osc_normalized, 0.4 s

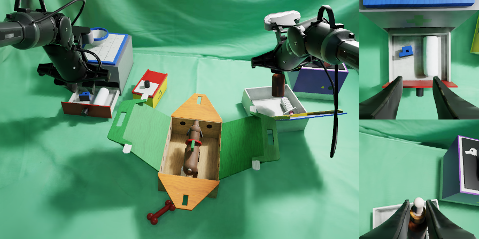R 568 -186 127, 65 -2 -76, 13 -98 14, 19. L 459 294 91, 37 -1 -93, -1 -100 0, 39. Camera -130 16 575, 72 5 -69, 10 -99 4

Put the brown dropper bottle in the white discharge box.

[-0.247, 0.124, -0.014, 0.116, 0.306, 0.180, 0.65, 0.000, 0.000, 0.000, 0.000, 0.000, 0.000, 0.21]
